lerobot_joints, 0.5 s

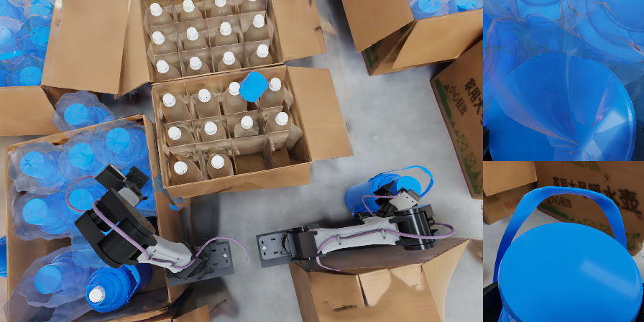R joints -90 152 46 87 -31 -17, 89 -597 399, 52 -81 -28, -82 -57 11, 89. L joints 35 112 40 11 -3 -5, 294 369 417, 36 32 -88, 66 -76 0, 85. Camera 83 -5 1397, 22 -4 -97, -18 -98 0
{"right_j1.pos": -89.7, "right_j2.pos": 152.0, "right_j3.pos": 45.7, "right_j4.pos": 87.0, "right_j5.pos": -31.2, "right_j6.pos": -16.8, "right_grip.pos": 100, "left_j1.pos": 35.4, "left_j2.pos": 112.1, "left_j3.pos": 39.7, "left_j4.pos": 11.1, "left_j5.pos": -2.6, "left_j6.pos": -4.8, "left_grip.pos": 95}

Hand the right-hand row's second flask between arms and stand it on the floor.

{"right_j1.pos": -91.8, "right_j2.pos": 145.4, "right_j3.pos": 37.8, "right_j4.pos": 82.6, "right_j5.pos": -33.9, "right_j6.pos": -17.5, "right_grip.pos": 100, "left_j1.pos": 35.4, "left_j2.pos": 102.0, "left_j3.pos": 42.4, "left_j4.pos": -2.0, "left_j5.pos": -2.4, "left_j6.pos": -5.1, "left_grip.pos": 49}
